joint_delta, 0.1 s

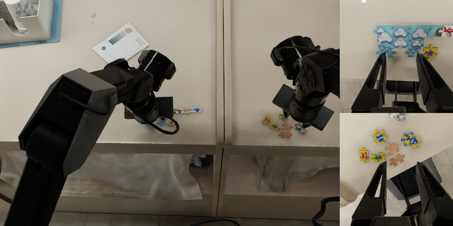R joints 22 139 -98 46 -6 54, 402 -187 62, 13 -6 -99, -54 -84 -2, 32. L joints -28 146 -97 33 3 -32, 413 129 31, 20 1 -98, 7 -100 0, 33. Camera 18 -7 862, 44 11 -89, 7 -99 -8

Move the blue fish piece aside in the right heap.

R499543460529484691499 L500500500500500500501
